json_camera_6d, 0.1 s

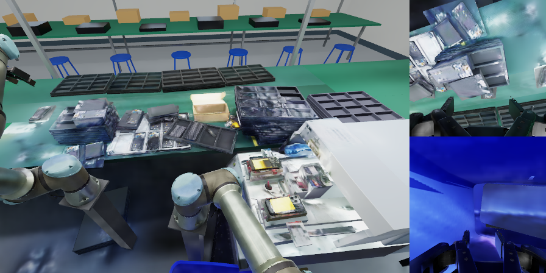R 72 846 791, -46 62 63, 89 38 27, 44. L -814 -242 824, 9 31 95, -98 -12 14, 88. Camera 1566, -1 -73 -69
{"right": {"position": [0.072, 0.846, 0.791], "rotation": [0.071, -0.686, 0.724, 0.885, 0.378, 0.270], "gripper": 0.044}, "left": {"position": [-0.814, -0.242, 0.824], "rotation": [-0.153, 0.945, -0.290, -0.984, -0.118, 0.135], "gripper": 0.088}}

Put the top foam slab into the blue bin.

{"right": {"position": [0.076, 0.792, 0.737], "rotation": [0.071, -0.687, 0.724, 0.900, 0.357, 0.250], "gripper": 0.045}, "left": {"position": [-0.814, -0.242, 0.824], "rotation": [-0.154, 0.945, -0.290, -0.984, -0.119, 0.135], "gripper": 0.088}}
